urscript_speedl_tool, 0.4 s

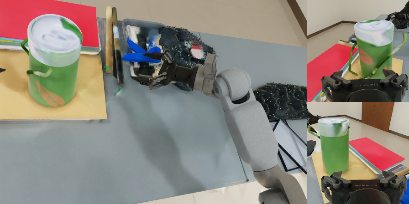R 211 618 477, -83 46 32, 36 -1 93, 102. L -162 617 405, 69 46 56, 62 2 -78, 102. Camera 811, 35 81 47, 92 -40 0

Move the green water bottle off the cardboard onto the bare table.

speedl(in_tool([0.069, -0.057, 0.100, 0.35, -0.11, -0.21]), a=5) # right
rq_move(0) # right
speedl(in_tool([0.034, -0.004, 0.032, -0.39, -0.13, 0.22]), a=5) # left
rq_move(0) # left
